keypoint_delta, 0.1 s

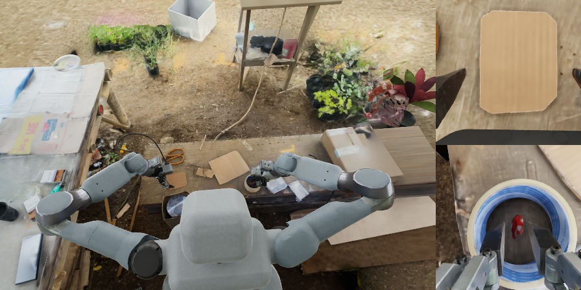R 171 1225 472, -42 91 3, 9 1 100, 25. L -268 1216 498, 41 91 12, 27 1 -96, 101. Camera 1252, -1 86 51, 100 2 0

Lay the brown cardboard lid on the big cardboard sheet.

R516454504501500497500499506 L511528501500501495497502504
